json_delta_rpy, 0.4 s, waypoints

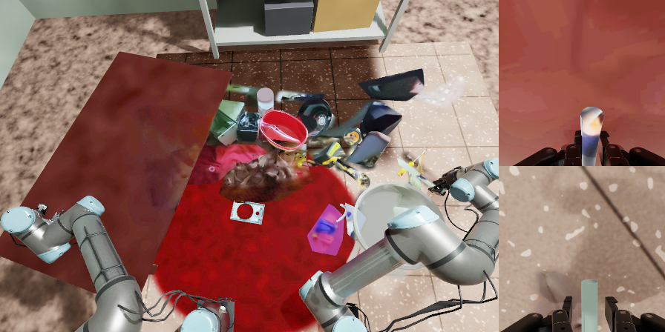R 587 -741 19, 12 15 -98, -77 63 0, 40. L 337 894 301, 15 55 -82, -97 26 0, 20. Camera 146 -2 1266, 40 9 -91, 3 -100 -8

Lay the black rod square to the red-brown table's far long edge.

{"right": {"rotation": {"roll": -0.5, "pitch": 0.2, "yaw": -0.1}, "grip": 0.00}, "left": {"position": {"x": 0.1, "y": -0.8, "z": 1.8}, "rotation": {"roll": 0.0, "pitch": 0.0, "yaw": -0.2}, "grip": 0.71}}
